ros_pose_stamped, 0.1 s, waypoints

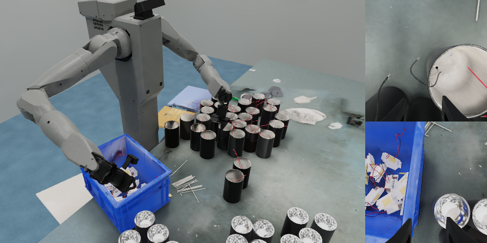R 454 -561 331, 6 57 -82, 99 -12 -1, 35. L 489 134 195, 2 -33 -94, -100 -6 0, 36. Camera 1096 -1131 1212, -46 68 -56, 83 56 0
right_pose: {position: {x: 0.4544, y: -0.5613, z: 0.3310}, orientation: {x: -0.716, y: -0.631, z: -0.222, w: 0.202}}
right_gripper: {position: 0.0345}
left_pose: {position: {x: 0.4887, y: 0.1335, z: 0.1951}, orientation: {x: 0.716, y: -0.677, z: 0.123, w: 0.117}}
left_gripper: {position: 0.0356}

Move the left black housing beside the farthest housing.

right_pose: {position: {x: 0.4539, y: -0.5612, z: 0.3303}, orientation: {x: -0.716, y: -0.629, z: -0.225, w: 0.204}}
right_gripper: {position: 0.0349}
left_pose: {position: {x: 0.4812, y: 0.1174, z: 0.1542}, orientation: {x: 0.714, y: -0.679, z: 0.121, w: 0.119}}
left_gripper: {position: 0.0347}
